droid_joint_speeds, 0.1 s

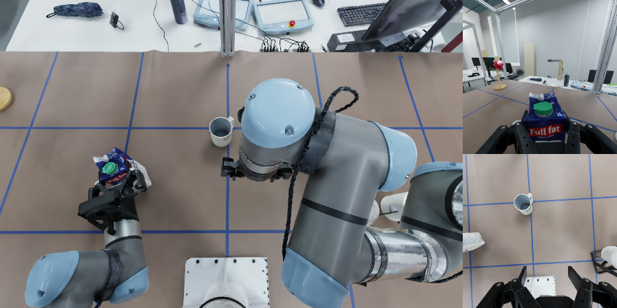R joints 27 -42 121 -129 107 73, 323 -70 278, 0 -1 -100, -6 -100 1, 87. L joints 0 -107 -126 -25 -28 -149, 368 305 210, 89 37 -26, 39 -92 0, 72. Camera 192 -13 795, 35 -1 -94, -1 -100 1

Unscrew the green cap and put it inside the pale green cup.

[0.00, 0.00, 0.00, 0.00, 0.00, 0.00, 0.00, 0.00, 0.00, 0.00, 0.00, 0.00, 0.00, 0.19]
